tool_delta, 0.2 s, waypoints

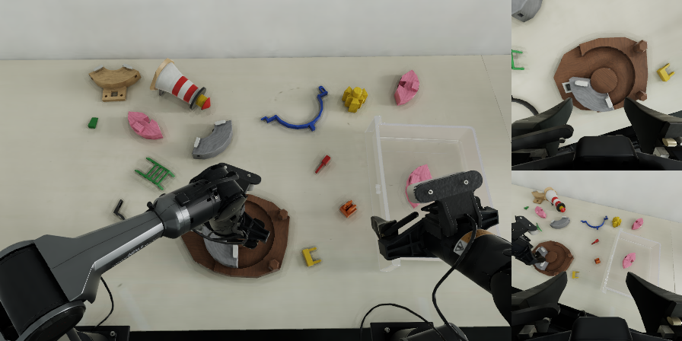R 232 551 181, -17 79 59, 96 -1 28, 98. L -54 733 211, -1 100 3, 92 3 -39, 85. Camera 834, 0 91 42, 100 0 0

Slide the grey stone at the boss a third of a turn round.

R500500500500500500500 L506502506499498525501
